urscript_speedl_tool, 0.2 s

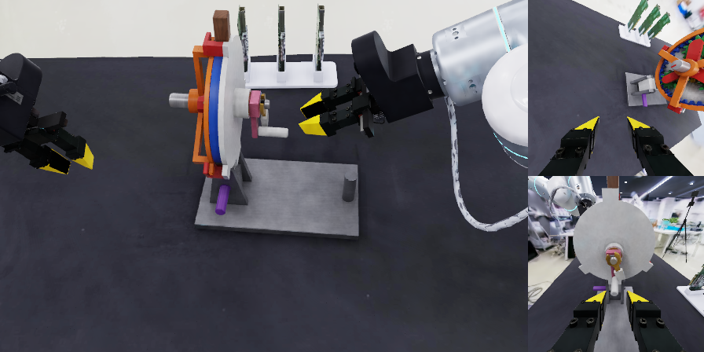R 51 509 552, -87 49 9, 11 0 99, 28. L -277 515 482, 42 89 20, 91 -40 -15, 39. Camera 686, -2 75 66, 100 3 0

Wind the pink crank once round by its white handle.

speedl(in_tool([0.000, 0.002, -0.031, 0.00, 0.00, 0.00]), a=5) # right
rq_move(168) # right
speedl(in_tool([0.000, 0.000, 0.000, 0.00, 0.00, 0.00]), a=5) # left
rq_move(137) # left
